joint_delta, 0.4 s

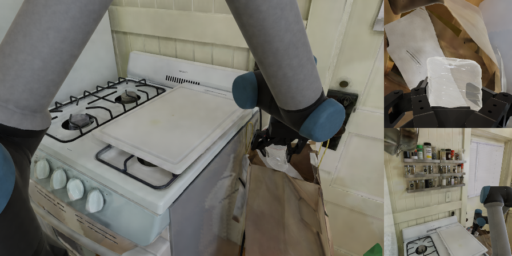R joints -224 -50 104 -147 -86 124, 548 -315 -57, 9 2 -100, -21 98 0, 48. Camera -89 -296 394, 80 30 -51, 35 -94 0

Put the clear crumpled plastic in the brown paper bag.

R500507500494500500469
